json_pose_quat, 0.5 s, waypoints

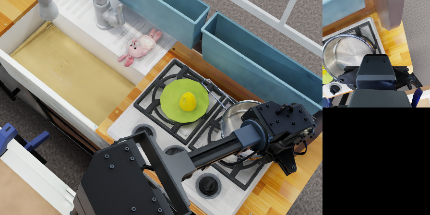R 341 -139 76, -2 1 -100, -35 -94 0, 8. Camera 79 -118 753, 29 24 -93, 64 -77 0
{"arm": {"position": [0.341, -0.139, 0.076], "rotation": [0.002, -0.984, 0.179, 0.009], "gripper": 0.008}}

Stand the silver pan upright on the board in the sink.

{"arm": {"position": [0.262, -0.128, 0.082], "rotation": [-0.001, -0.983, 0.181, 0.018], "gripper": 0.000}}
